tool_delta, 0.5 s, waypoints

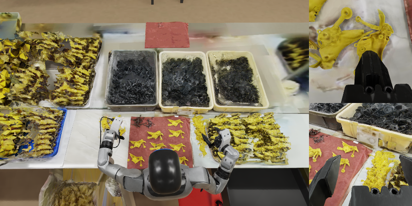R 295 958 365, -46 30 84, 89 8 46, 84. L -243 1129 420, 11 91 40, 96 0 -28, 0. Camera 1148, -1 87 50, 100 1 0

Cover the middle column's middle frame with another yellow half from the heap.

R500500500500500500500 L499500487500497499550
